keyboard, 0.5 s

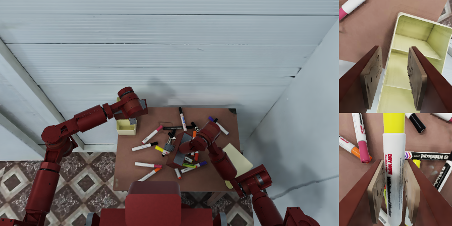R 18 1173 376, -36 92 17, 35 -3 94, 15. L -153 1136 533, -3 99 12, -97 0 -23, 22. Camera 1282, 1 90 44, 100 -1 0

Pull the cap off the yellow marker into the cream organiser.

R> x15 L> d1 r1 s17 k13 q14 l5 z4
